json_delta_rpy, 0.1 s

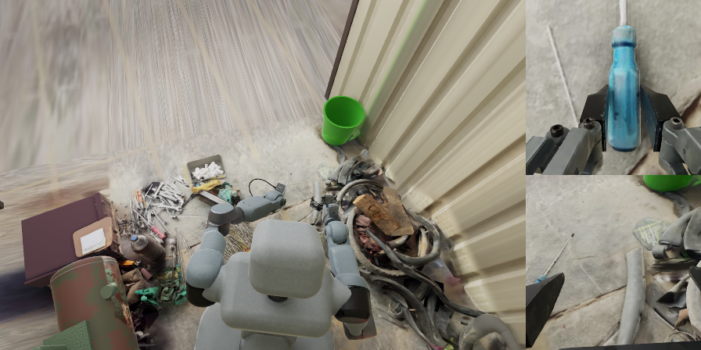R 546 -221 233, 82 10 -57, 14 -99 2, 101. L 594 -14 26, 42 -13 -90, -31 -95 -1, 25. Camera -122 49 1625, 48 3 -88, 11 -99 2

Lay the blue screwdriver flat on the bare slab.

{"left": {"position": {"x": 0.4, "y": -0.2, "z": -2.3}, "grip": 0.00}}
